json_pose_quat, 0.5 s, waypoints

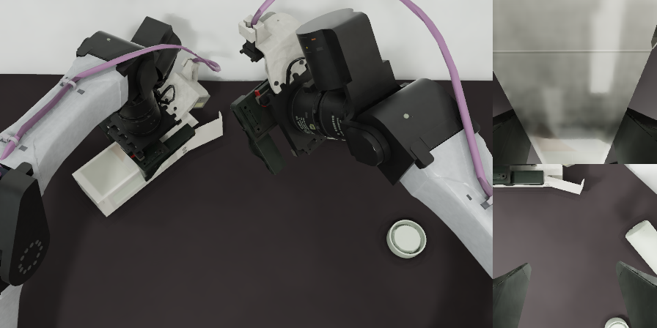R 340 -63 246, 50 48 -72, 69 -72 0, 87. L 378 151 63, 4 -5 -100, -73 -69 1, 68. Camera 5 -3 849, 42 -3 -91, -1 -100 3
{"right": {"position": [0.340, -0.063, 0.246], "rotation": [0.140, -0.859, -0.347, -0.349], "gripper": 0.087}, "left": {"position": [0.378, 0.151, 0.063], "rotation": [0.015, 0.918, -0.395, 0.027], "gripper": 0.068}}

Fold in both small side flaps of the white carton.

{"right": {"position": [0.339, -0.063, 0.247], "rotation": [0.139, -0.861, -0.344, -0.347]}, "left": {"position": [0.398, 0.131, 0.113], "rotation": [0.017, 0.856, -0.456, 0.243], "gripper": 0.062}}
